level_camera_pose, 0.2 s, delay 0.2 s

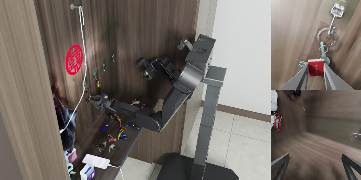R 37 1086 1817, -73 61 31, -56 -79 23, 99. L -285 1111 1520, -94 -16 30, 34 -34 88, 29. Camera 1355, 0 56 83, 100 0 0
R509771704427561531444421523099 L429778630406484530534466588029

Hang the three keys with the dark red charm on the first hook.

R509772704 L429778630406484531535467588000
